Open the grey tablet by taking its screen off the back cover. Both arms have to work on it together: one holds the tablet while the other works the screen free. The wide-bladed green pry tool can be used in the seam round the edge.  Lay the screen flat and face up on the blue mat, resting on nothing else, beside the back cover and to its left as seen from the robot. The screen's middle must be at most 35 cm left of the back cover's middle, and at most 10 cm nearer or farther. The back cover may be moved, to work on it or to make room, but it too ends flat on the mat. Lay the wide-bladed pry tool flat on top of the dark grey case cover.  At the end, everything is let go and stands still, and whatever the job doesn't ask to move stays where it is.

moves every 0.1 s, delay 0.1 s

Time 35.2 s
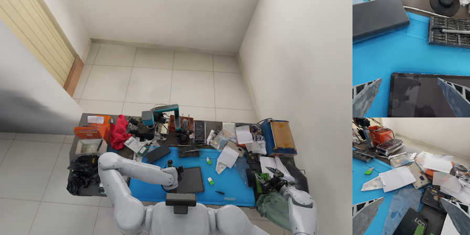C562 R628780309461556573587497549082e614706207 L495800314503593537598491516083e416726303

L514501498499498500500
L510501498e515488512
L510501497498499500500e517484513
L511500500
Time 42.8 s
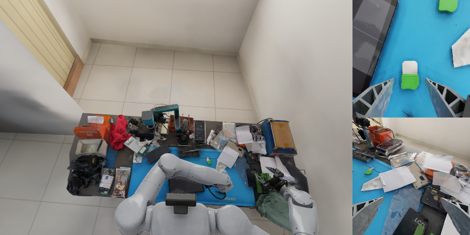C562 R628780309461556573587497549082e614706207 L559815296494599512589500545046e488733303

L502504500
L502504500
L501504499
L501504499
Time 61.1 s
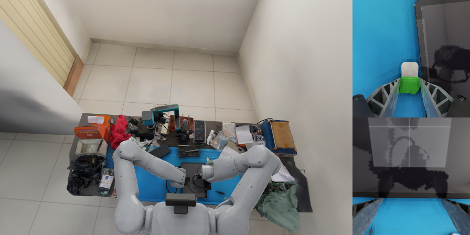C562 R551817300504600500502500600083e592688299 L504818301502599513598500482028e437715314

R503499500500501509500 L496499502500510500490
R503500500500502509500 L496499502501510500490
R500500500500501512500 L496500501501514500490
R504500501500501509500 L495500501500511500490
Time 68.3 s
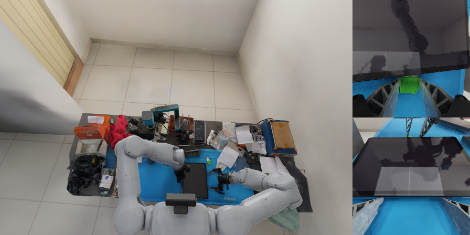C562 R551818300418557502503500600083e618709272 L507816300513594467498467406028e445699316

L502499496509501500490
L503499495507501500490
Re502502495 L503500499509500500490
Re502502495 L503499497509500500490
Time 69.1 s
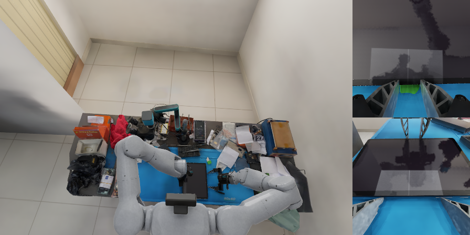C562 R551818300418557503504500600083e618710271 L510816301514599495499495400028e446698316

L502501496504501500490
R499499500 L502500496
R498499500 L503500497
R498498500 L502500497
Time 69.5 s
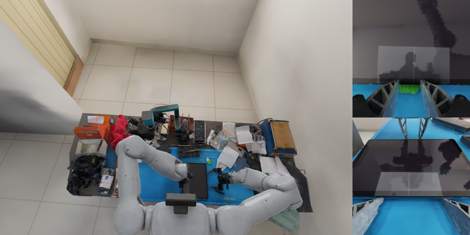C562 R551818300418557503503500600083e618710271 L510816301513599500498501400028e447699316

R497497500 L502500498
R497496500 L502500498
R497495500 L502499498
R496494500 L501498499
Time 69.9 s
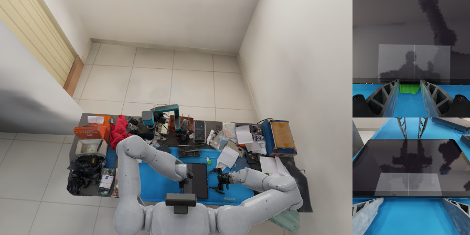C562 R552818300419558503503500600083e618709270 L510816300513599500498500400028e447699316

R496494500 L501498499
R497494500 L500497500
R498494500 L500497500
R498496500 L499498500e502494500
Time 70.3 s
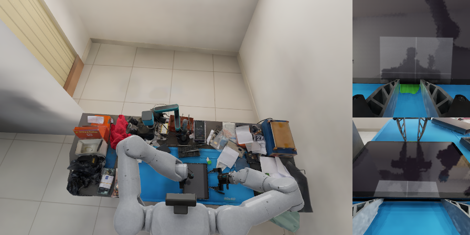C562 R551816300418558503503500600083e619709269 L511816300514599500498500400028e447698316

R498497501 Le503495500
R498498500 L498500501
R498498500 L498500501
R498498500 L498500501
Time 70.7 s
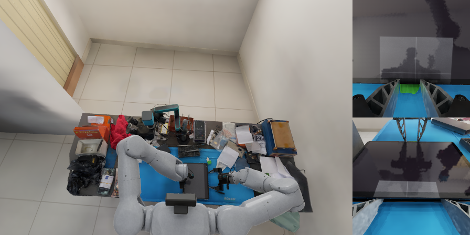C562 R551816300418558503503500600083e619708268 L511815300514599500498500400028e447697316

R498498500 L498500501
hold
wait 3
R497500500 L498500500
R495500500 L495500500
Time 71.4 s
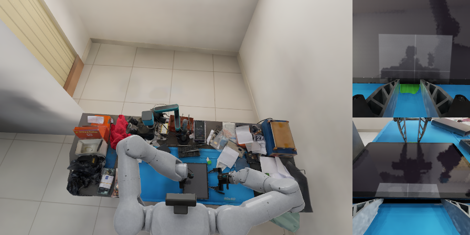C562 R551815300418557503503500600083e619708268 L511815300514599500498500400028e447697316

R491500501 L491500500
R489501500 L489500500
R488501500 L488500500
R488501499 L488500500
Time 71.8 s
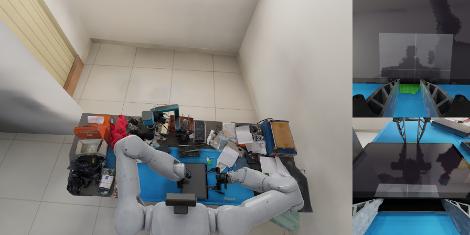C562 R547815300418557503504500600083e619708270 L507815300514599500498500400028e445696316

R488500500 L488500501
R487500500 L488500501
R487500500 L488500501
R487501499 L487500500
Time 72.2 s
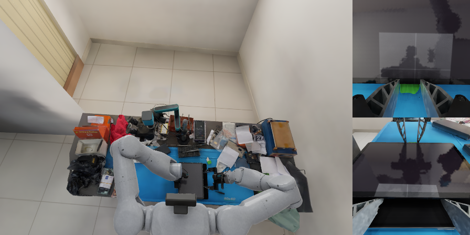C562 R543815301418557503504500600083e618709272 L502815300513599500498500400028e441695315

R488501499 L488500500
R488500499 L488500500
R487500500 L488500501500500502490
R487500500 L487500501500500504490
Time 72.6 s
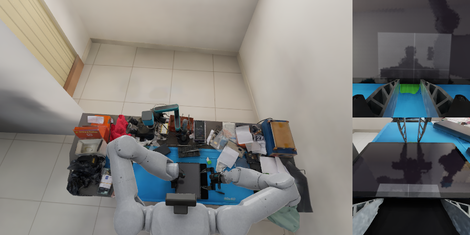C562 R538815301418557503503500600083e617709274 L497815301513599500498500400028e438693314

R487500500 L488500500500500504490
R487500500 L488500499500500504490
R487500500 L488500500500500504490
R487500500 L488500500500500504490
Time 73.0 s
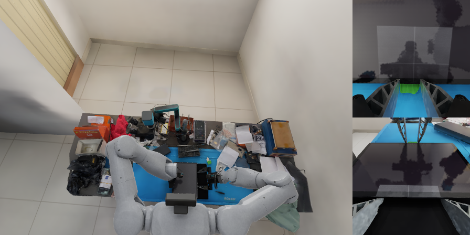C562 R533815301418557503503500600083e615710277 L492815301507600500498500400028e438692313

R487501500 L488500500500500504490
R487501500 L488500500500500504490
R487500500 L488500500500500504490
R487500500 L488500500500500504490
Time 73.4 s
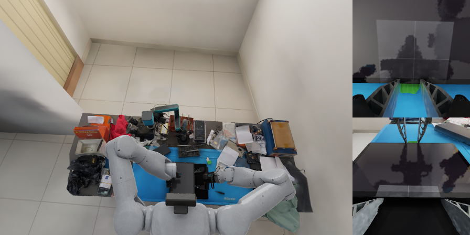C562 R528815301418557503503500600083e614711279 L487815301501600500498500400028e438691313

R487500500 L488500500500500504490
R488500500 L488500500500500504490
R487500500 L488500500500500504490
R487500500 L487500500500500504490e509491500
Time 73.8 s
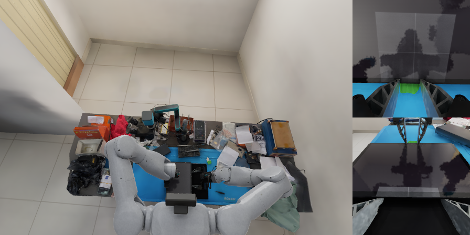C562 R524815302418557503503500600083e612711282 L482815301496600500498500400028e438689313

R487500499 L487500500500500504490e510490500
R487500500 L487499501500501504490
R488501500 L488500500500501504490
R489501500 L489500500500500504490
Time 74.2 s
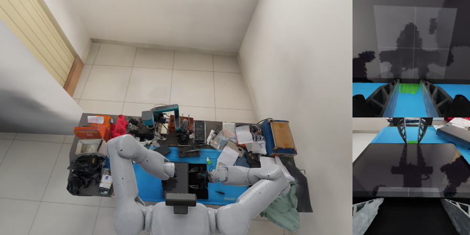C562 R519815302418557503503500600083e610712285 L477815302490600500498500400028e440687313

R492501499 L493500499
R492500499 L493500500500500502490e510493500
R492500500 L493500500500500502490e512492500
R492500500 L492500501500501503490
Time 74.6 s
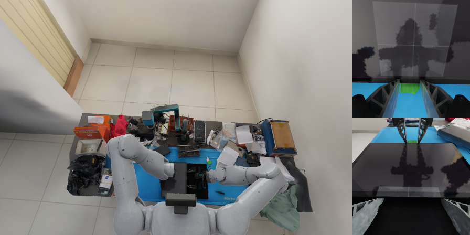C562 R516815302418557503503500600083e609713286 L474815302487599500499500400028e442685313

R494500500 L495500500
R495500500 L495500500500500502490
R494500501 L495500501
R494500500 L495500501500500502490
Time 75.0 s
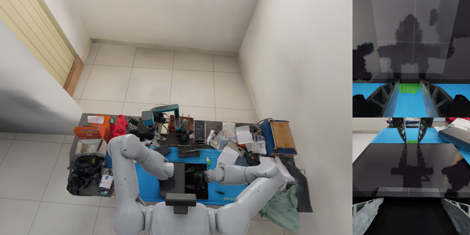C562 R513815302418557502503500600083e608713288 L472815302484599500498500400028e444684313

R494500500 L495500501e509495500
R495501500 L496500501e510495500
R495500500 L496500501501500502490
R496500500 L496500500
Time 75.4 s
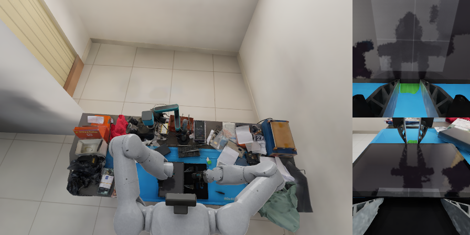C562 R511815302418557503503500600083e607714289 L470815302482598500499500400028e446683312

R495500500 L496500500500501501490
R495501500 L496500499500501501490
R495501500 L496500500500500502490
R495500501 L496500500
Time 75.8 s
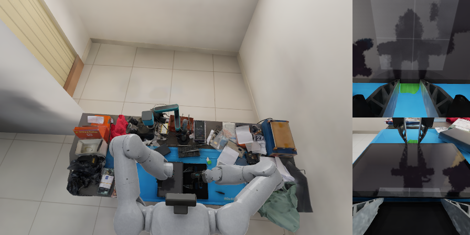C562 R510815302418557502503500600083e606714289 L468815302480598501498500400028e446682312

R497500501 L498500500
R497500501 L498500500e505497500
R496500500 L497500501e504496499
R495500500 L496500500
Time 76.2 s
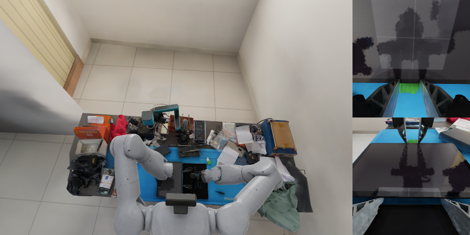C562 R509815302418557502503500600083e605715290 L467815302479598500498500400028e447682312

R496500500 L497500500
hold
hold
hold
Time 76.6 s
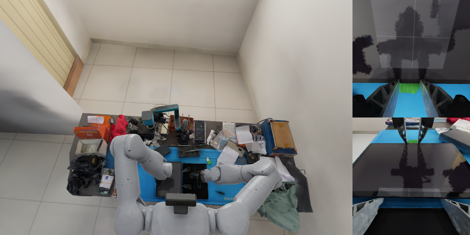C562 R508815302418557502503500600083e605715291 L466815302479598501498500400028e447682312

hold
R499501499 L499502498
R498501498 L498504497
R497501498 L497505497
R497501499 L497504498
R497501500 L498504499
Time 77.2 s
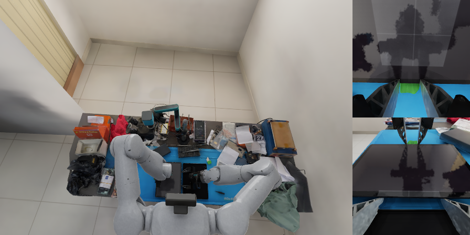C562 R507816302418557503503500600083e605715291 L465816302479598501498500400028e447682312

R498501500 L498505499
R502501501 L499504499
R505501501 L499502499
R507501501
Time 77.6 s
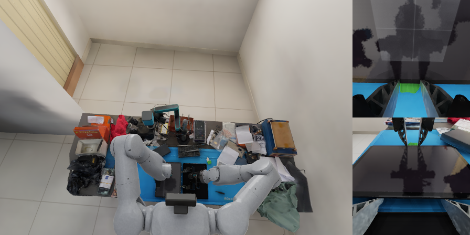C562 R506816301418557502503500600083e604716291 L465817302479598501498500400028e447683313

R509501501
R509500501
R509500501 L498501499
R509500501 L495501499
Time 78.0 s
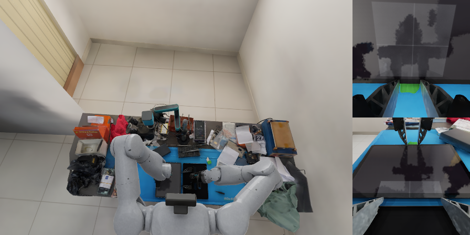C562 R509816301418557503504501600083e606715290 L465817302479598501498500400028e447683313

R510499500 L492501499
R510496500 L488500499
R510494500 L487500500
R510492501 L487499500
